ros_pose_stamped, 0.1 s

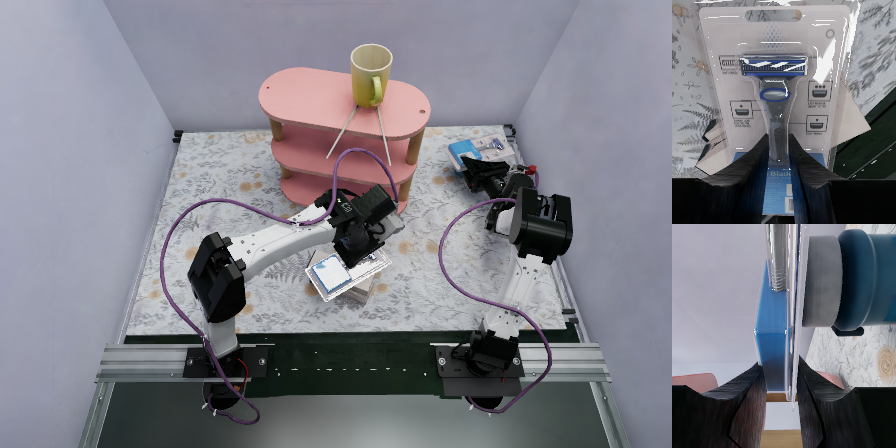R 534 -337 105, 96 30 -1, -2 1 -100, 20. L 212 -3 124, 15 -22 -96, -85 -53 -1, 15. Camera -172 16 949, 51 2 -86, 0 -100 -2
right_pose: {position: {x: 0.5341, y: -0.3373, z: 0.1046}, orientation: {x: -0.569, y: 0.427, z: -0.412, w: 0.569}}
right_gripper: {position: 0.0197}
left_pose: {position: {x: 0.2118, y: -0.0035, z: 0.1238}, orientation: {x: 0.866, y: -0.482, z: 0.119, w: 0.062}}
left_gripper: {position: 0.0148}

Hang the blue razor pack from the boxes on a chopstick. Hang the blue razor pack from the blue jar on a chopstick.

right_pose: {position: {x: 0.5090, y: -0.3286, z: 0.1526}, orientation: {x: -0.594, y: 0.357, z: -0.461, w: 0.554}}
right_gripper: {position: 0.0078}
left_pose: {position: {x: 0.2126, y: 0.0103, z: 0.1656}, orientation: {x: 0.863, y: -0.471, z: 0.177, w: 0.042}}
left_gripper: {position: 0.0000}
